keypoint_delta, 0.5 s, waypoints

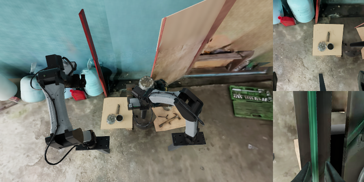R 41 970 400, -13 97 18, -10 -20 98, 18. L -329 674 408, 0 89 45, 100 -2 5, 98. Camera 993, 0 88 47, 100 0 0

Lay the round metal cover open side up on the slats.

R504381498478501481510498522 L500500500
